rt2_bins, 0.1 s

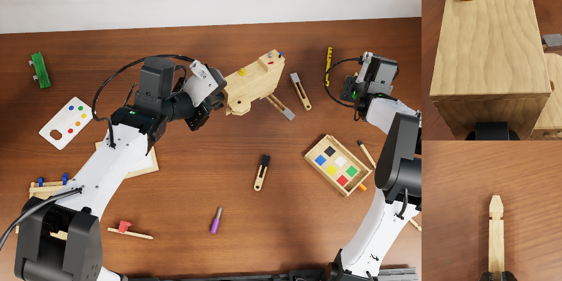R 521 -408 24, 65 -22 -73, -31 -95 2, 6. L 404 0 195, 41 -75 -52, -88 -48 0, 14. Camera 27 32 896, 37 -2 -93, -5 -100 0

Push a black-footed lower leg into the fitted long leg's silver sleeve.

0 120 133 128 129 131 141 255 128 128 128 128 128 128 255
